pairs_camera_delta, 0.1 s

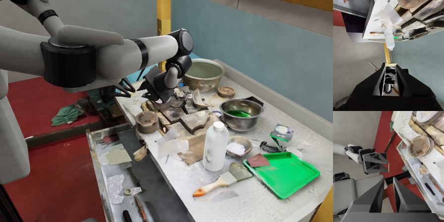R -78 -62 804, -68 20 70, 57 75 34, 22. L -124 -64 849, 86 50 -13, 46 -62 63, 26. Camera 839, 0 -82 -57

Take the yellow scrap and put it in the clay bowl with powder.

R: position x=-4 y=+0 z=+6 rotation rx=+0.2 ry=+0.1 rz=+0.0 | L: position x=+0 y=+0 z=-1 rotation rx=-0.1 ry=+0.2 rz=+0.2 grip=-2
